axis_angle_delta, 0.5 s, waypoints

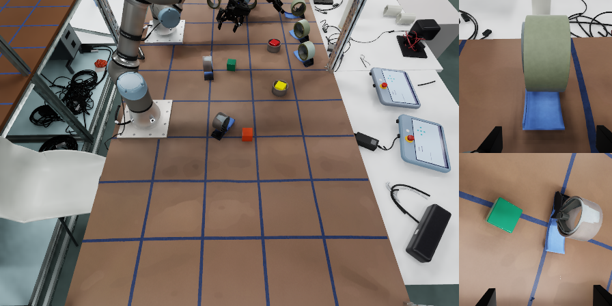R 411 83 193, -35 -15 -93, -87 -32 38, 88. L 804 542 54, 75 1 -66, 1 -100 0, 88. Camera 430 -1154 989, -1 50 -86, 100 0 -1

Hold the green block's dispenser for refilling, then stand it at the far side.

right position: -9.4 -1.2 -12.2; rotation: -0.86 -0.49 -0.13 39.7; gripper: 8.8
left position: 0.0 0.0 0.0
